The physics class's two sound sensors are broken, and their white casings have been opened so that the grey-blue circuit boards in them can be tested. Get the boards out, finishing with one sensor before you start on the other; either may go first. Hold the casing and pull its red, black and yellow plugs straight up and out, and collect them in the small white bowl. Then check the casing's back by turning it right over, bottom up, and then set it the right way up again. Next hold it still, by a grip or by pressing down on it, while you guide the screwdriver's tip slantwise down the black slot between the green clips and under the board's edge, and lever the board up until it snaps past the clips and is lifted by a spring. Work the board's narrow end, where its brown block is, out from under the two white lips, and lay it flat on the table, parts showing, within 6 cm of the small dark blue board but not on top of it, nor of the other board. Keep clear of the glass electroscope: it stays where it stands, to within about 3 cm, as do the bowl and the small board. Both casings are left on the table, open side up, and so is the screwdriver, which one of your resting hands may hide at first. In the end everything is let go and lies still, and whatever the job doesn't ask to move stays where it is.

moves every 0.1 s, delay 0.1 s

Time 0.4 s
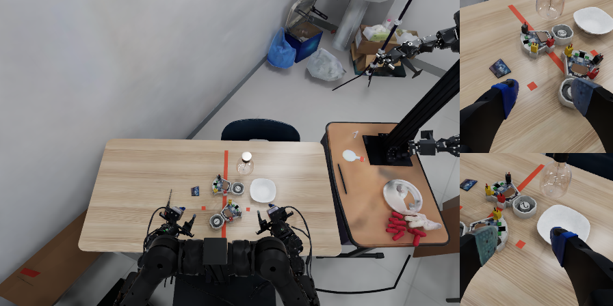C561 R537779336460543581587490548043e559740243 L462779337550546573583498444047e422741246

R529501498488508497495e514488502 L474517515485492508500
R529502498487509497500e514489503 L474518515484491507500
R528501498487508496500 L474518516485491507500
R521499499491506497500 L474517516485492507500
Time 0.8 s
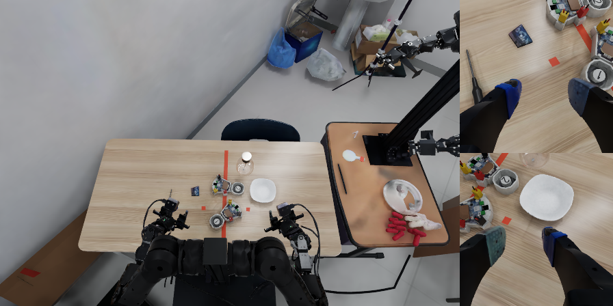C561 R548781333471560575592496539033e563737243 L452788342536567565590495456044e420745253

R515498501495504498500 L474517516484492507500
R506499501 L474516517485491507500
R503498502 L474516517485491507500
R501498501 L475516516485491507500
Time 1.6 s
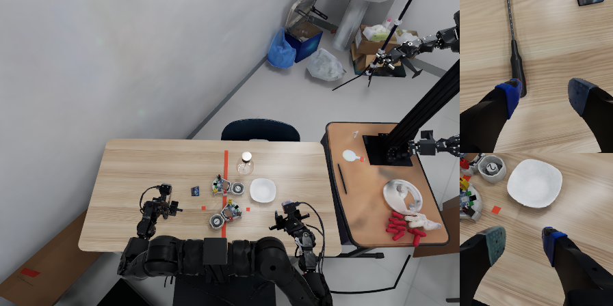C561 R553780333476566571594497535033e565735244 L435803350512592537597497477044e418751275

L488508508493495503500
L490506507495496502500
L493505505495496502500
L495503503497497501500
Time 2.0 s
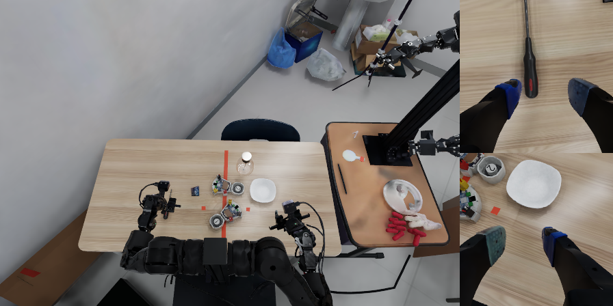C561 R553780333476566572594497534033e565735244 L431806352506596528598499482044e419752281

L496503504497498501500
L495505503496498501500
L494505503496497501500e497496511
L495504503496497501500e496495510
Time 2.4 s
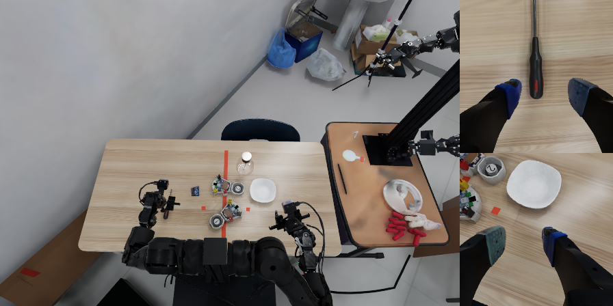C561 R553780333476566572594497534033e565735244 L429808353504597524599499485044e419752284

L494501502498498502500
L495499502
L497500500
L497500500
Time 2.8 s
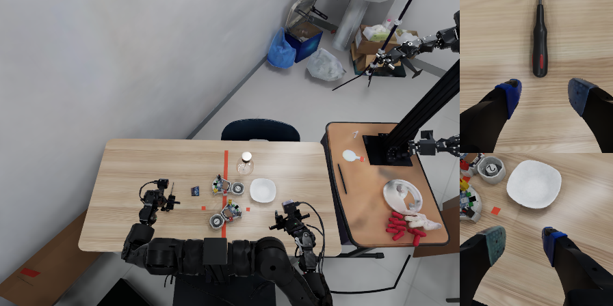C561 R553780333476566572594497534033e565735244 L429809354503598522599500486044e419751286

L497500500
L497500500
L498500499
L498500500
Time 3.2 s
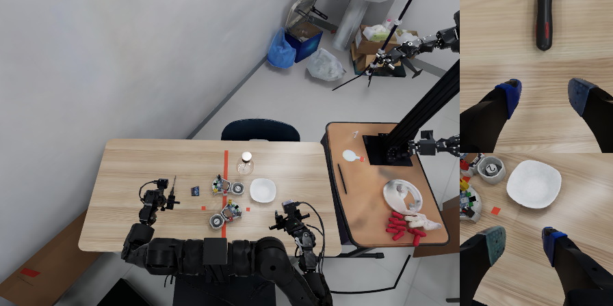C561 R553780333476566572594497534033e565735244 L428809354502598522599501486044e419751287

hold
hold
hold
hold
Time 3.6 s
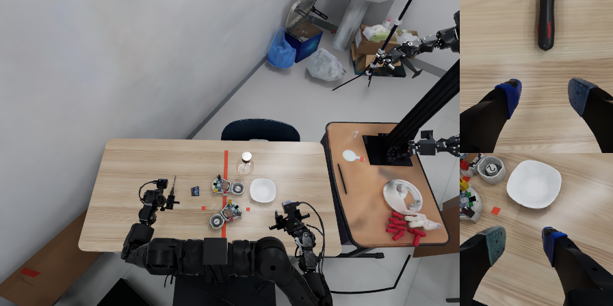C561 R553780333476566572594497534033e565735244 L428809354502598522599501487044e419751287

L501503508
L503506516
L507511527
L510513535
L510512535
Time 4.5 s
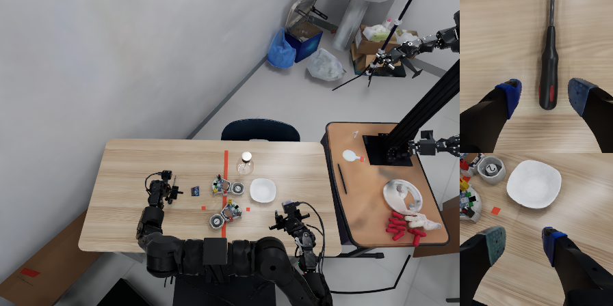C561 R553780333476566572594497534033e565735244 L429820369502598522599501488044e429751304

L506510502500502499460
L504504500499501500460
L503500502500501500470
L504500501500501500481
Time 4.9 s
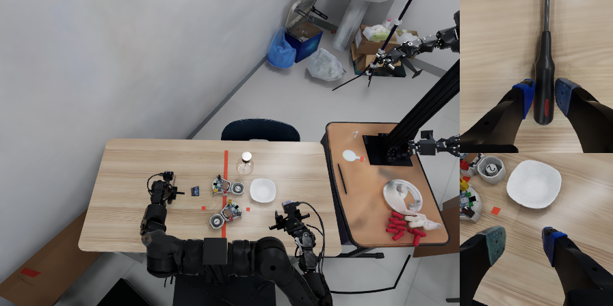C561 R553780333476566572594497534033e565735244 L430824370503598521599500487020e431751307

L503500501500501500481
L503500501500501500481
L502494501
L501488500
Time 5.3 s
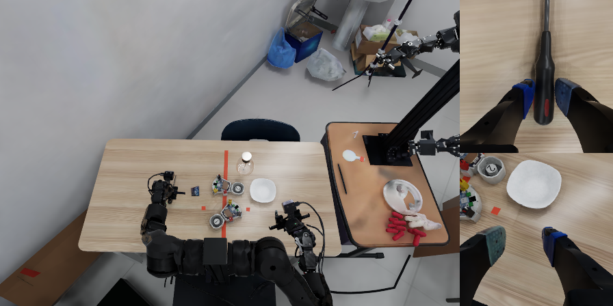C561 R553780333476566572594497534033e565735244 L431824370503598521599500486020e431751307

L503476499
L503467494
L501478496
L498493498
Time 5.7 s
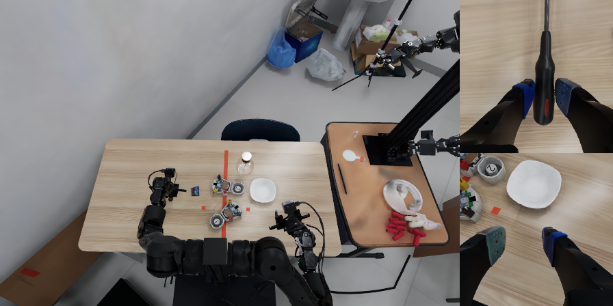C561 R553780333476566572594497534033e565735244 L433814370502598521599501485020e429751304

L497502497
L497501498
L497500498
L498500499
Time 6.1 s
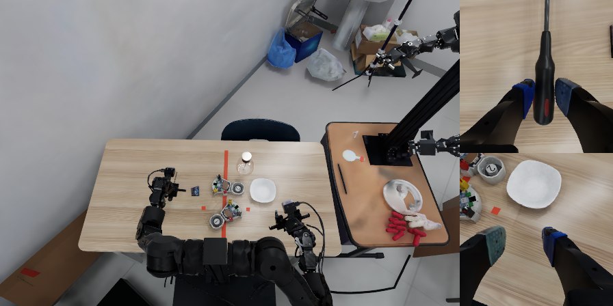C561 R553780333476566572594497534033e565735244 L433813370502598521599501485020e428751303

hold
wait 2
L514488493500501498490
L528477486500502496490
L535477486501504495490
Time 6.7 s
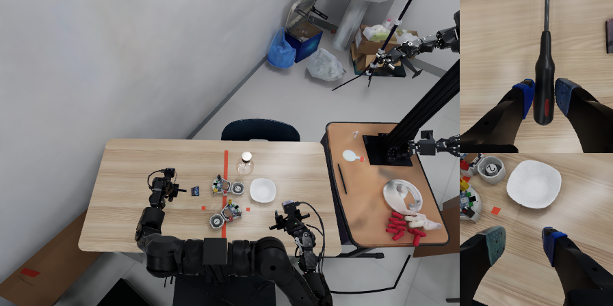C561 R553780333476566572594497534033e565735244 L436810368504598521599499486020e427752301

L533484485500504496490
L533487485499503497490
L524491490499503497490
L528495491500503497490e497498499
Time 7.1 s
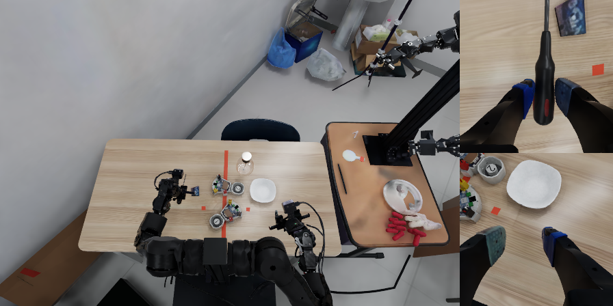C561 R553780333476566572594497534033e565735244 L447803362509597520598494483020e427753297

L533498489499502497490e497498500
L537497488500504497490
L525497493500503498490
L529498492500503497490
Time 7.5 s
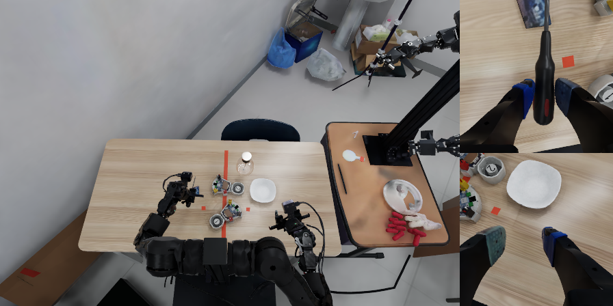C561 R553780333476566572594497534033e565735244 L458802358514597519598490481020e427754297

L534500490499503497490
L541499488500504496490e507502505
L531500491500503497490e501498505
L528499492500504497490
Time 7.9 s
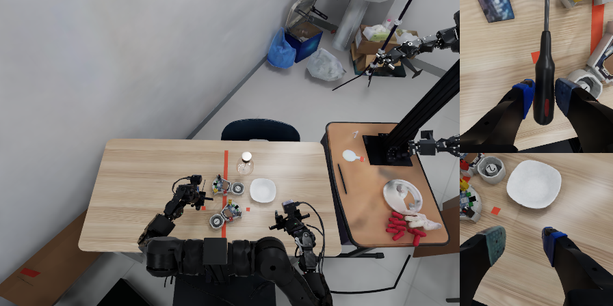C561 R553780333476566572594497534033e565735244 L471802353518597517597485479020e430755297

L531497494501503497490
L540496492501503496490
L532497493500503497490
L531498492500503497490
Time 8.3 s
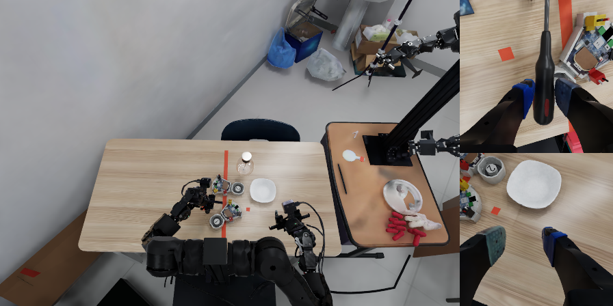C561 R553780333476566572594497534033e565735244 L482802350523596516595481476020e433756299

L533499491501503497490
L541499487500504495490
L531499491500503496490
L530501489500503497490
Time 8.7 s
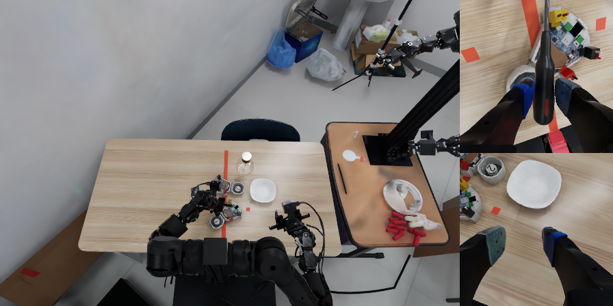C561 R553780333476566572594497534033e565735244 L493801347527595515594477474020e439758299

L532503488500502497490
L540503483499503496490
L529501488500502497490
L529501487500503497490
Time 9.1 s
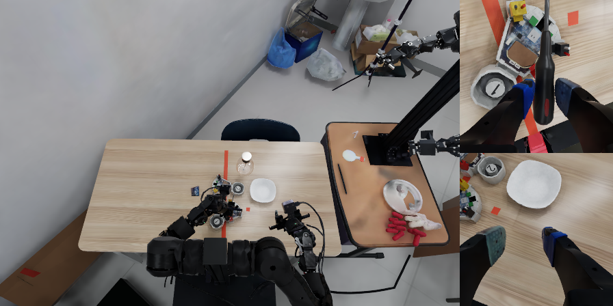C561 R553780333476566572594497534033e565735244 L505802342531594514592474472020e445760299

L532503486500503497490
L539504482499504495490
L529502487499502496490
L526508487499502497490
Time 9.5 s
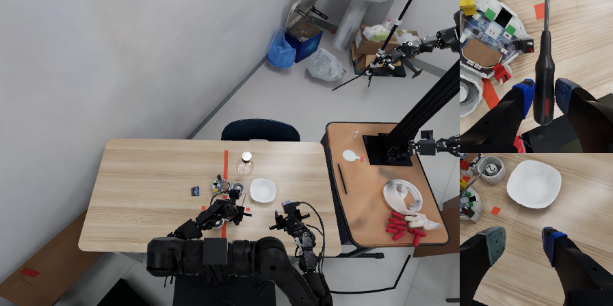C561 R553780333476566572594497534033e565735244 L516803337536593512590469469020e452761297

L529514486
L533518481499503497490e527503484
L524511485499503497490e520502487
L516518487
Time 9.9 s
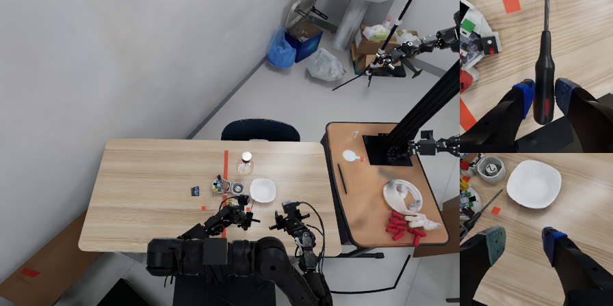C561 R553780333476566572594497534033e565735244 L525809332538592511589467467020e459762293

L512528492
L511532490
L509525489
L506517495
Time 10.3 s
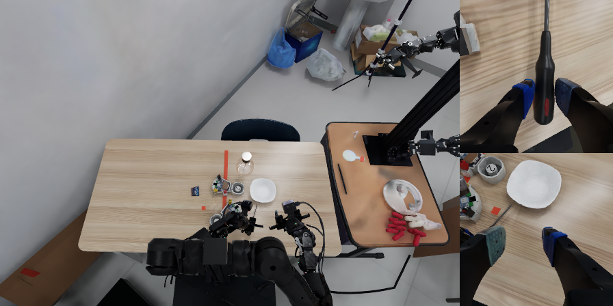C561 R553780333476566572594497534033e565735244 L528819329539592511589466469020e463762291

L504508498501502500514
L503501502502501500512
L504498502501501499510
L503498501
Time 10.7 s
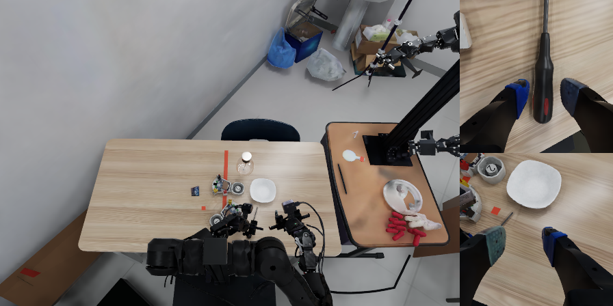C561 R553780333476566572594497534033e565735244 L529823328538592510589466469030e463762291

L503498501
L503498500
L501492500
L499487500
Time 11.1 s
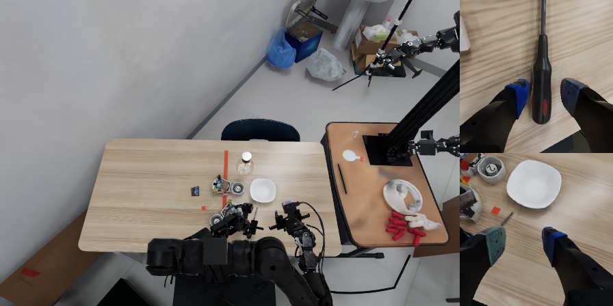C561 R553780333476566572594497534033e565735244 L530822328539591510588466468030e463762292

L495477506
L490470510
L479467522506498504500
L470469530511497508500
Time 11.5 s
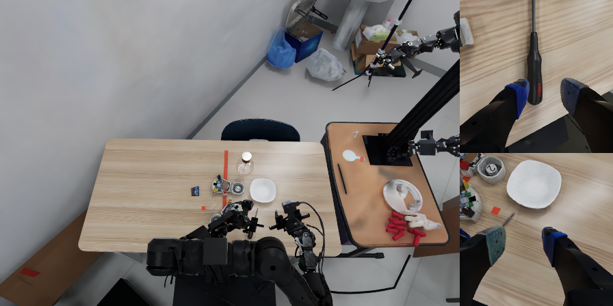C561 R553780333476566572594497534033e565735244 L528812329539591509588465468030e460762294

L464478527512497509500
L463484522511498508500
L462490517509498508500e482501495
L460495514508497508500e483503487
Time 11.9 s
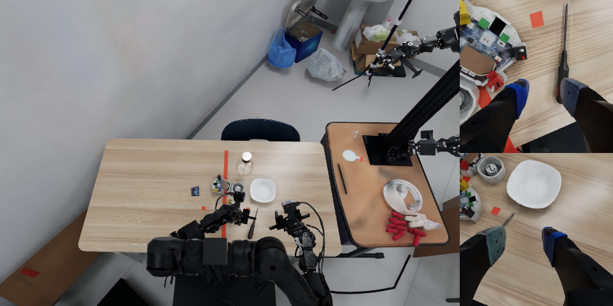C561 R553780333476566572594497534033e565735244 L516803339529593524592480466030e452761297

L461500507506496506500
L459505503506497507500
L472505502504498505500
L471504502505497505500e493504478
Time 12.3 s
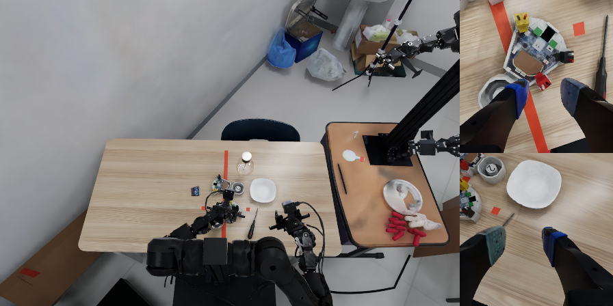C561 R553780333476566572594497534033e565735244 L502802343521592534594491468030e445761293

L466503503507496506500e492505471
L462506497505494505500
L463507490505489504486
L464505488507485503486
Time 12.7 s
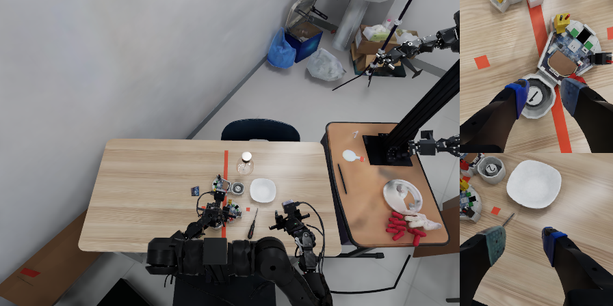C561 R553780333476566572594497534033e565735244 L491803345513589544597499474028e442762285

L478505487503490501492e504502464
L485512486501492501500e512502463
L491515485501491498500
L492517484501492499500
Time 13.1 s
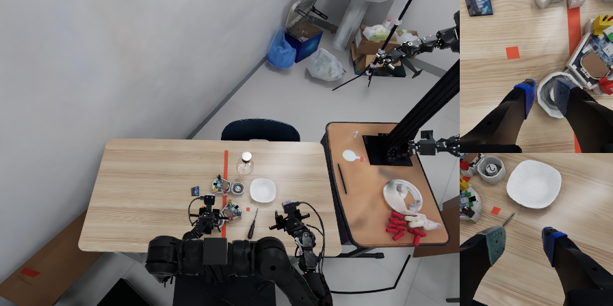C561 R553780333476566572594497534033e565735244 L481803344505585552599503487017e441763275

L491515487500493500500e513498474
L495510491499496500500e517499478
L499509492499497499500
L501509494
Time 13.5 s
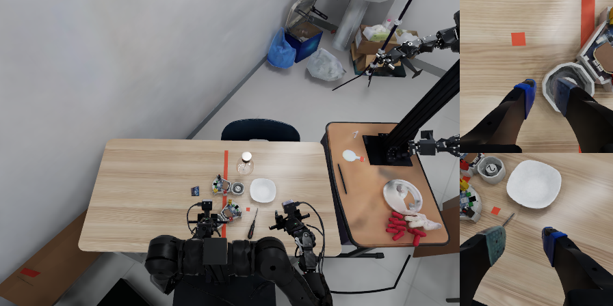C561 R553780333476566572594497534033e565735244 L479808340501584555600502495017e445762266

L500510495
L500510496e513499491
L500509497e515499491
L501509496
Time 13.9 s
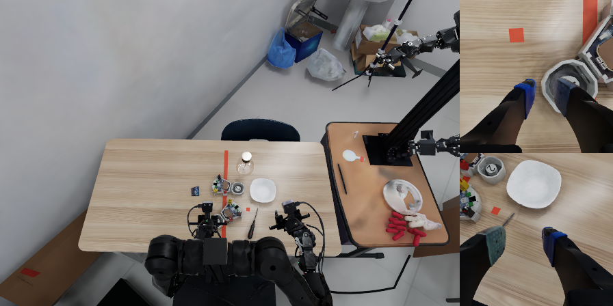C561 R553780333476566572594497534033e565735244 L479811339501584555600502495017e447762263

L501506497
L500503498
L499501498
L499501498
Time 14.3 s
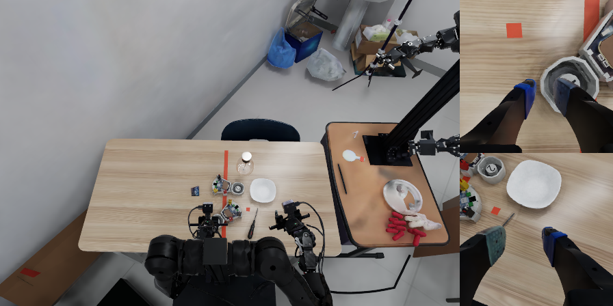C561 R553780333476566572594497534033e565735244 L479813339501584554600501496017e449762262

hold
hold
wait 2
L500504500
L501508499
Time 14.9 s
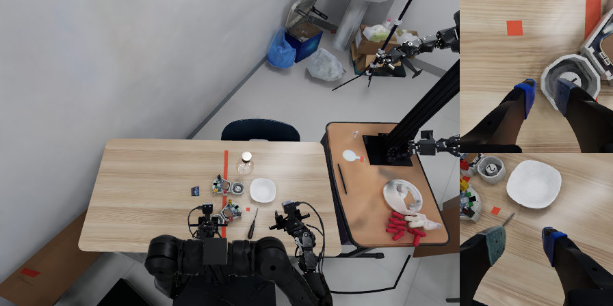C561 R553780333476566572594497534033e565735244 L479813339501584554600501496017e450762262

L501512498
L501512498
L501511499
L501508499
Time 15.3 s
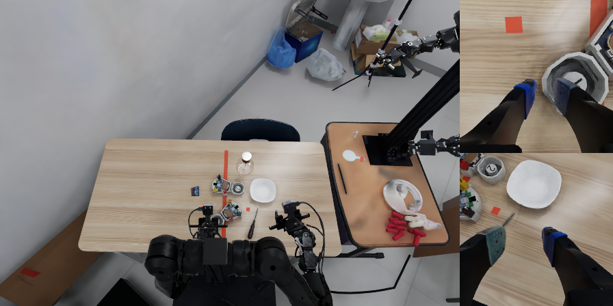C561 R553780333476566572594497534033e565735244 L479817338500584555600502496017e450762262

L501505500
L501504500
L501503500499500500492
L501503501499500500492
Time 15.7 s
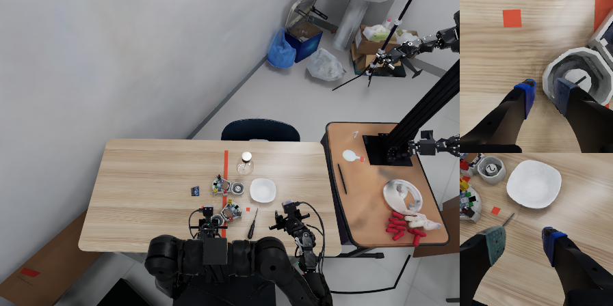C561 R553780333476566572594497534033e565735244 L479819338500584554600502496016e451762262

L501505501500499500495
L500507500
L500506499
L500504498498500499491
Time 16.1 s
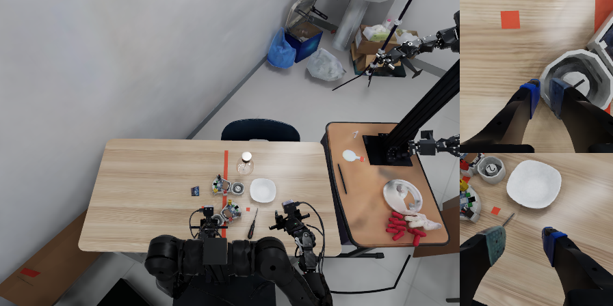C561 R553780333476566572594497534033e565735244 L479820338500583555600503496009e451762262

L500503498498500499491
L501502498498500500493
L501502498499500500494
L501502498499500500494
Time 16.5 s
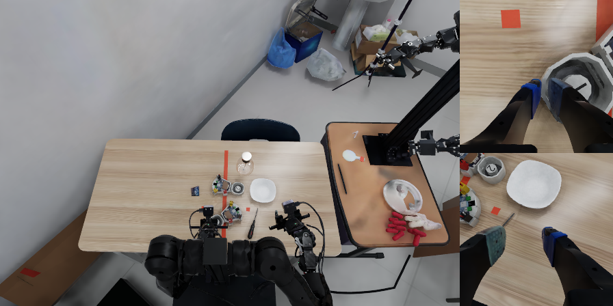C561 R553780333476566572594497534033e565735244 L479821338500584555600502496007e451762262

L500502498
L500502499
L500502499
L500502498
L500502498
L500502498
L500502498
L500502498
L500496501499503500494
L500491503499505500494
L498491509500512500494
L497493516502518500494
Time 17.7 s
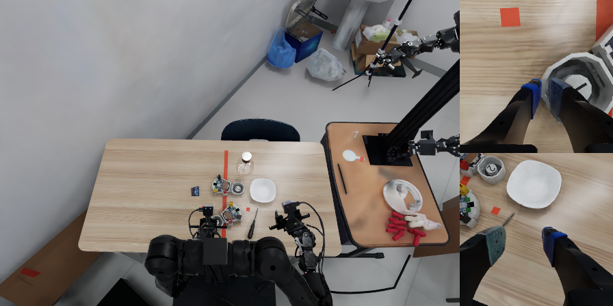C561 R553780333476566572594497534033e565735244 L479820338503586552600502492007e449762263

R491506499499499500500 L496494521503520501494
R482511498498498499500 L495494523504520501494
R471515497498497500500 L496494521504517500494
R466516497498497500500 L496493519504515501494
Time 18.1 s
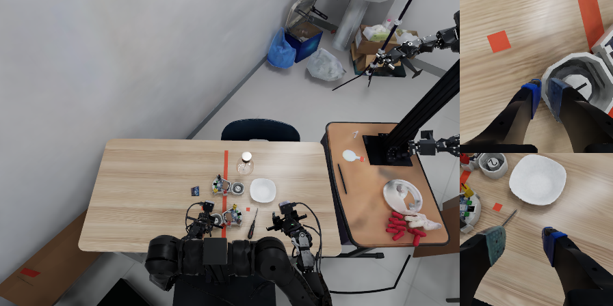C561 R550783332477568570593495536033e565736245 L480821342517586548594501466007e443762269

R463518497497496501500 L498493518504513500494
R474510499499497501500 L499494514503508500494
R475510499499498501500 L499494514503508500494
R471514498498498500500 L501494514503512499494
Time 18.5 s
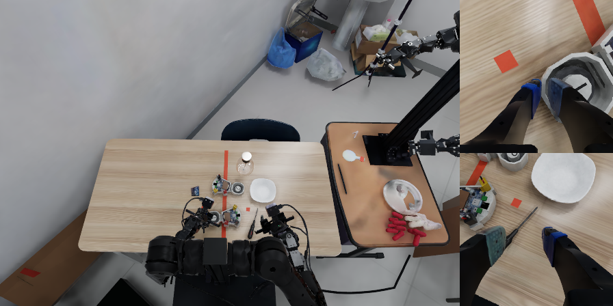C561 R539789331475570567592495539033e563740246 L479820345524586545588501452007e439762274

R462518497497496501500 L499494516503513500494
R474511500499497501500 L498494514504508500494
R475511499498498501500 L500494514504509499494
R472515498498498499500 L502495513503512499494
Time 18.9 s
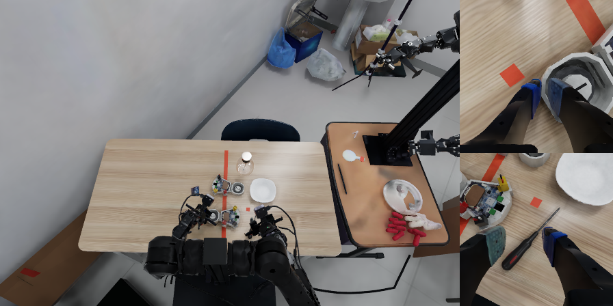C561 R529795330473572563590496543033e559745248 L479820348530586542580501440007e436761278

R463518496497496500500 L500495516503513500494
R474512499498498501500 L500494514503508499494
R476511500498498501500 L500497511503505499494
R476512499 L502499508503504499494
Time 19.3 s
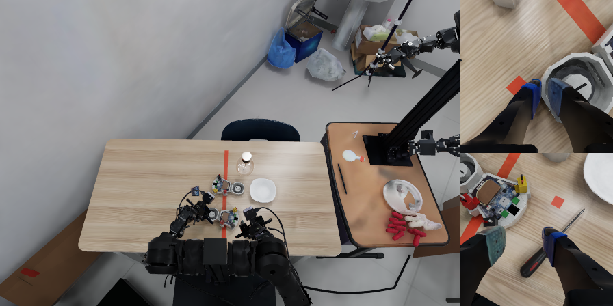C561 R519800328472575560588496546033e554750250 L479821350536586537571501429007e434761283

R473512498498498501500 L502500507502504499494
R477510499498498501500 L501501505502503500494
R483508500 L500502504
R488505500500499500500 L500502502
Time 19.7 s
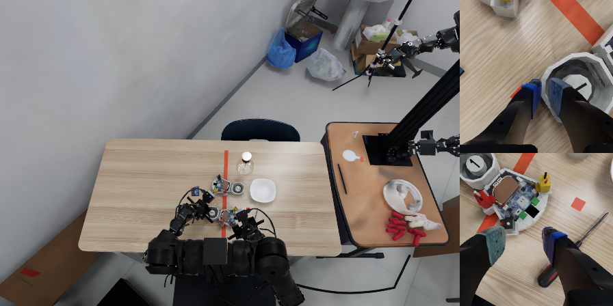C561 R511805327471577557587497549033e550753252 L480821352539584538568501427007e434760285

R490504500500499500500
R490503501499499500500
R490503501
R491503501
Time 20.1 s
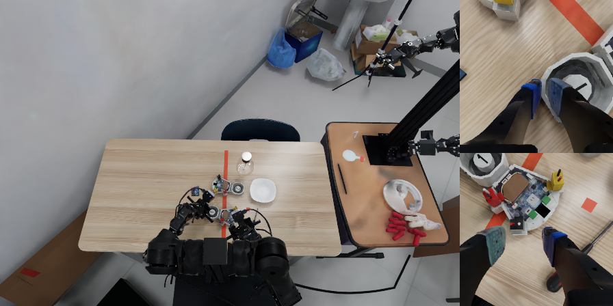C561 R508807327471577556587497550033e548755253 L480821353539584538568502427007e434760285

R491503500500499501500
R491503500
R492502502
R494500502
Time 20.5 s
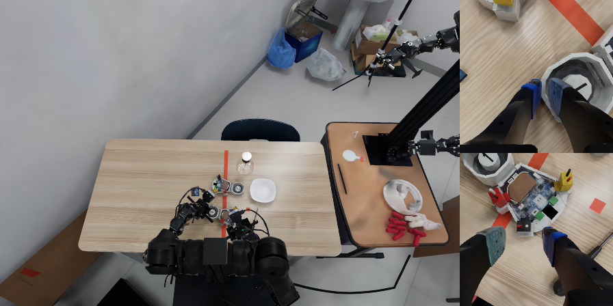C561 R506808326470578555586497550033e546755253 L480821353539584538567502426007e434760285

R497499502
R498499502
R498499502
R498499502
R498499501
